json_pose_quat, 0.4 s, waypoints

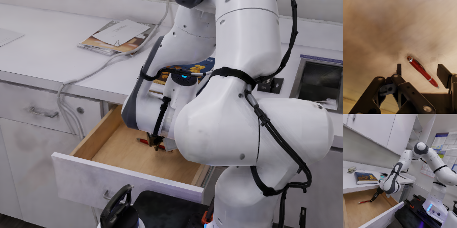R 470 323 -128, 31 26 -91, -67 75 -1, 63. Camera -622 -76 736, 79 28 -54, 33 -94 0
{"arm": {"position": [0.470, 0.323, -0.128], "rotation": [0.196, -0.351, 0.913, 0.067], "gripper": 0.063}}

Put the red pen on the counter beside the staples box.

{"arm": {"position": [0.477, 0.329, -0.140], "rotation": [0.193, -0.353, 0.912, 0.075]}}
